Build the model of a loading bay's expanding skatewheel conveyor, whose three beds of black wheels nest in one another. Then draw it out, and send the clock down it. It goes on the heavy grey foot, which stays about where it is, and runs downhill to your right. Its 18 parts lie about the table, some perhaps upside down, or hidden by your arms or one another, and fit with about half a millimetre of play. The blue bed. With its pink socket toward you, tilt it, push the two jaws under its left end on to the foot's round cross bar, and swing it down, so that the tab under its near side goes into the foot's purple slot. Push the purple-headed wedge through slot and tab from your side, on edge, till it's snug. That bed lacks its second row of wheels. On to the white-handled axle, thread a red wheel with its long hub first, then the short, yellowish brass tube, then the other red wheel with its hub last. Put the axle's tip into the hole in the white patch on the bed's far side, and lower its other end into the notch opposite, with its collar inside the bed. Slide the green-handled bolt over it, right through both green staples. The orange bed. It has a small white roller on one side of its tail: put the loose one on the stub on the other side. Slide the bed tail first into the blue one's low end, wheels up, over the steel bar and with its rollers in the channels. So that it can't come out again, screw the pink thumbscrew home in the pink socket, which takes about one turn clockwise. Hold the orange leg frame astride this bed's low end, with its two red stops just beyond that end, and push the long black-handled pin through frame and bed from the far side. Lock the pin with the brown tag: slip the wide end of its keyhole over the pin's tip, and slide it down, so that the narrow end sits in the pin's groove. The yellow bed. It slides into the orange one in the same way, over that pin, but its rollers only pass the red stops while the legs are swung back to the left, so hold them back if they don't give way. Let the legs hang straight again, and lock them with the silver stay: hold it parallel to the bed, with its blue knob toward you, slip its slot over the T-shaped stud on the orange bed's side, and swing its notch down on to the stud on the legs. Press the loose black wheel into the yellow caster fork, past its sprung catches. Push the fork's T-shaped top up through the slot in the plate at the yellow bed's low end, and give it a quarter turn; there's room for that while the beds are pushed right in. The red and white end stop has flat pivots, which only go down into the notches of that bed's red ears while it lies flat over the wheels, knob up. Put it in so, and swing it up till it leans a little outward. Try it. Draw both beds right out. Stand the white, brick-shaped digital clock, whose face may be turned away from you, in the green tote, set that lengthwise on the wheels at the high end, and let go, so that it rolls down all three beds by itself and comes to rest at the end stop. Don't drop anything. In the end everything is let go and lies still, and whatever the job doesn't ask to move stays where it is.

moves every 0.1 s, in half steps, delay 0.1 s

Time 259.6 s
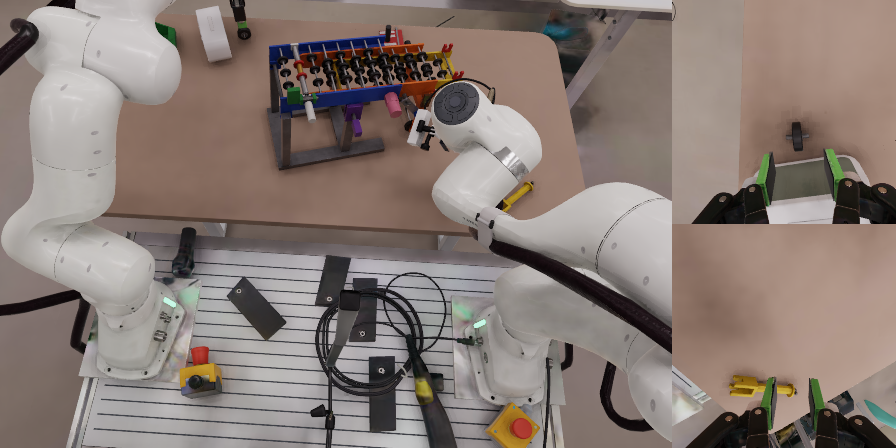C565 R580726391536590524544461581031e603627273 L440736499500600500519500402046e414643384

R540512494503566524500
R538512494503566522500
R536512494503566522500
R534512496503568522500
R534514494501568520500
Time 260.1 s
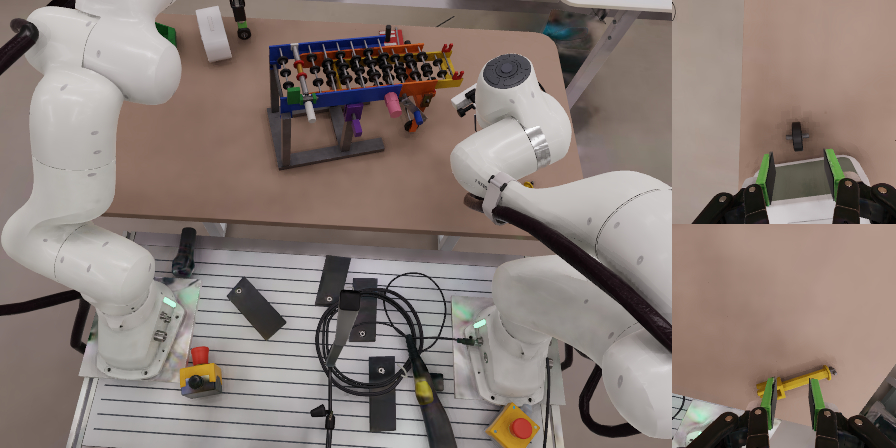C565 R589729389527596509587472540031e598626273 L440736499500600500519500402046e414643384

R534514494499568518500e487490519
R534514492497568518500e489490523
R532512492497568518500
R534512492497568518500
R534514492495568518500
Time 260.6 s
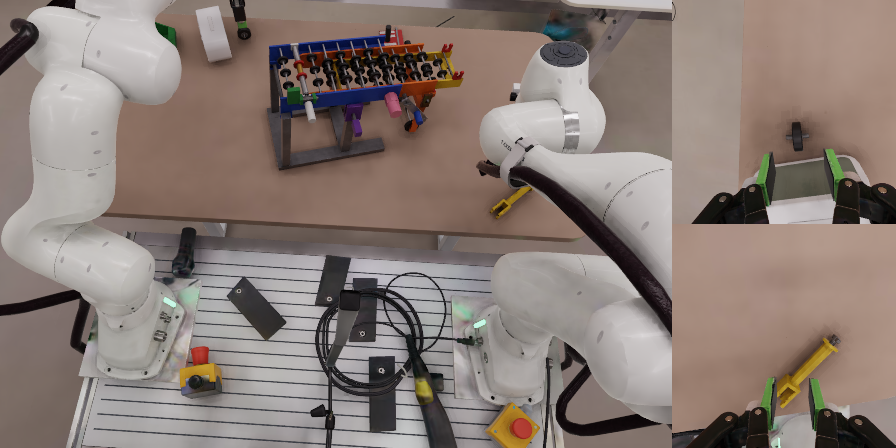C565 R598732386510599496597489477031e594625277 L440736499500600500519500402046e414643384

R531514490493564516500
R530514492493560516500
R524510493495550514500
R520508493495542512500
R512506495496528506500
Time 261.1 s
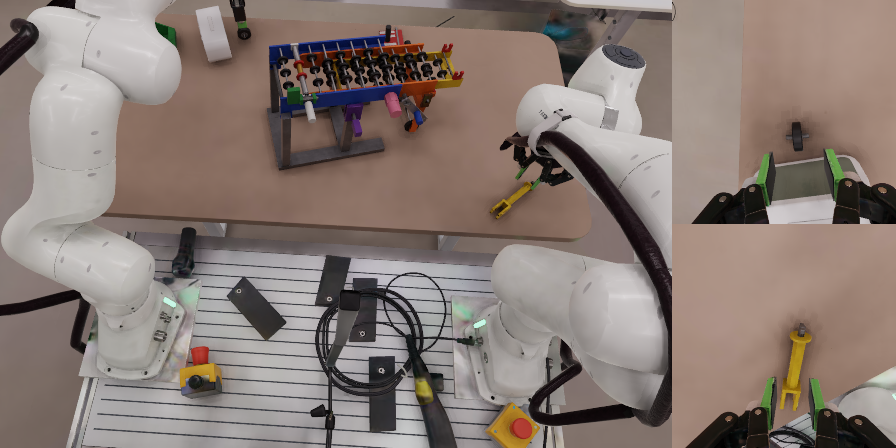C565 R606736383490599490568500427031e590623282 L440736499500600500519500402046e414643384

R508504500498516504500
R504502500498508502500
hold
hold
hold
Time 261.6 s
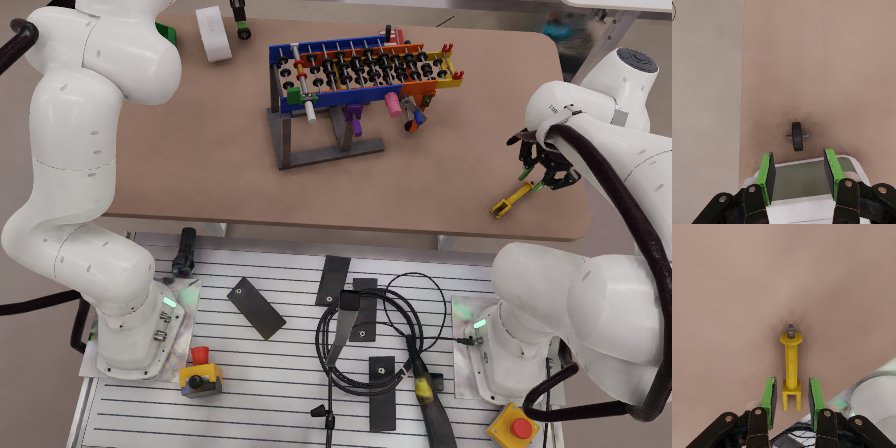C565 R607736383487599490563500422031e590622283 L440736499500600500519500402046e414644384

hold
R500512502 L500512500
R500524502 L498524502
R498542502 L498544504
R496554502 L500554504
R496550502 L500548502
R498540504 L500536502
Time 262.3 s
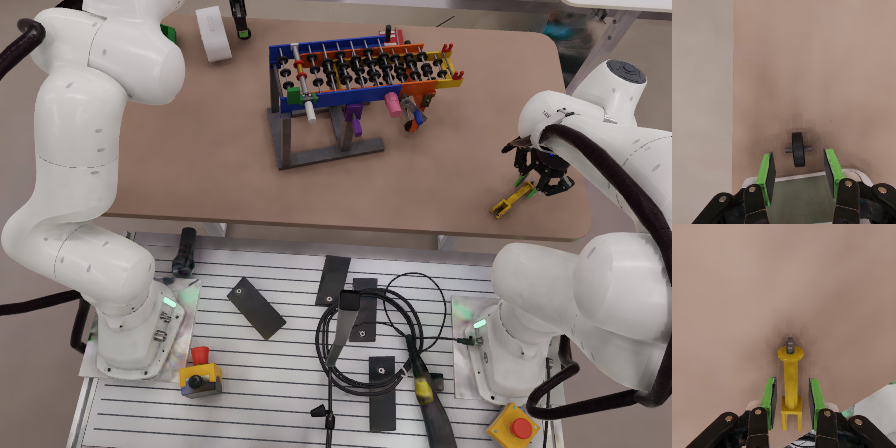C565 R607745383487599489563499422031e591620289 L440745499499600499519500402046e415646386

R498522502 L500522502
R498516502 L502518502
R498508500 L502510502
R498504500
R496500500502498500470 L502500500502500500460
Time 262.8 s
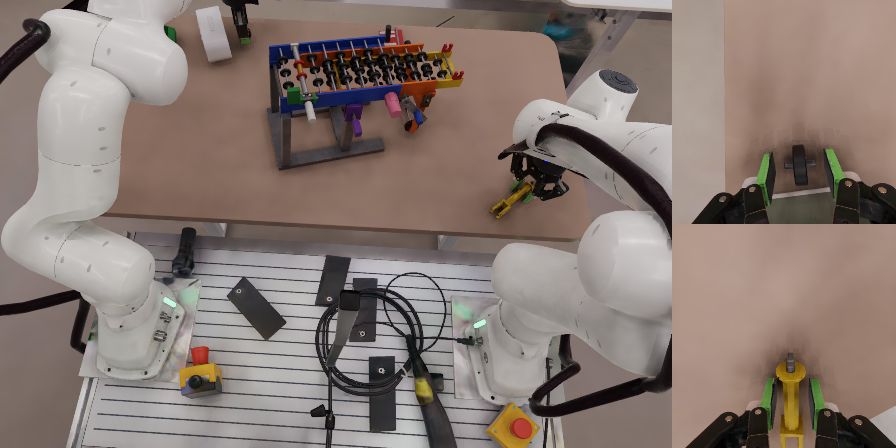C565 R607750383487599489563500422031e593618294 L440749499499600500519500402046e415647387

R498500502502498500470 L502500500502500500460
R498500500502500500472 L500500498500500500460
R498502498500500500482 L498500500500500500467
R498502498500500500486 L500500500500500500472
R498502498500500500486 L500500500500500500472
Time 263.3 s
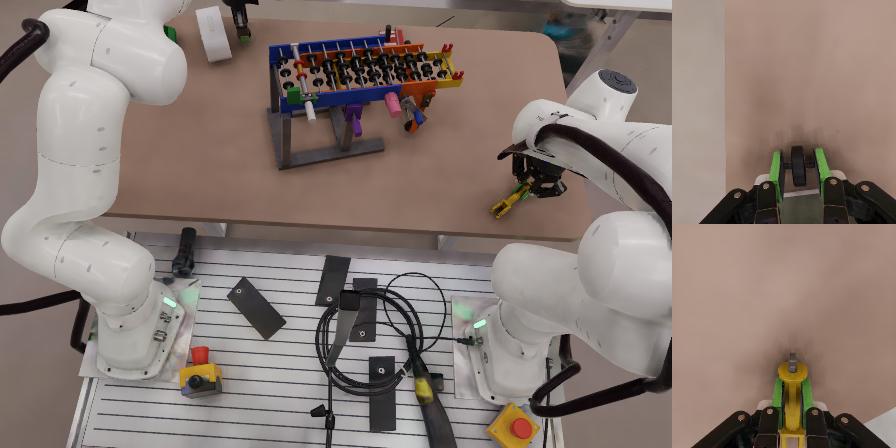C565 R607750384488599490564500423014e593619294 L440749499500600500519500402028e415647387

R498502498500500500486 L500500500500500500472
hold
R498494498 L500492500
R498484498 L500484500
R488462503500508502490 L506464494
R480442507498514506490 L509448489
R455424511495526514490 L526426472500502498490
